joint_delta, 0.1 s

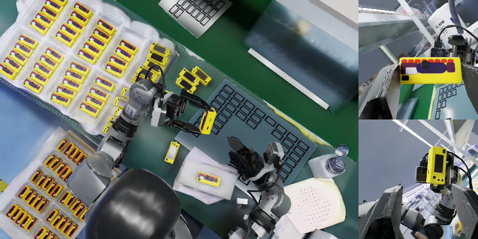R joints -28 -25 -4 14 60 59 84, 249 -66 178, 5 86 50, 59 38 -71, 50. L joints -24 15 9 -6 -17 -21 -76, 257 26 203, 13 -96 25, -74 -26 -62, 60. Camera 117 -8 937, 14 11 -98, 59 -81 0

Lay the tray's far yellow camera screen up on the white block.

R475507521522514491510499 L474486485518498473491486
